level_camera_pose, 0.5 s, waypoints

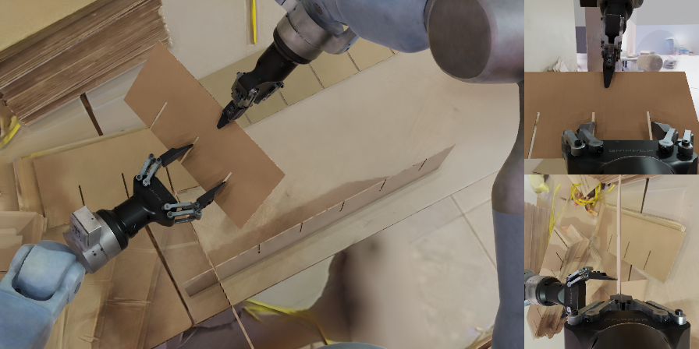R -63 1043 421, -59 71 -39, 53 70 48, 1. L -89 1087 367, 74 22 63, 65 0 -76, 81. Camera 1292, 0 95 31, 100 0 0
R484761355441571461553570548001 L478772342574522563565500424081

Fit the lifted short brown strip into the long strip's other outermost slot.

R490760359441571461553570548000 L478772342575522563565500424078
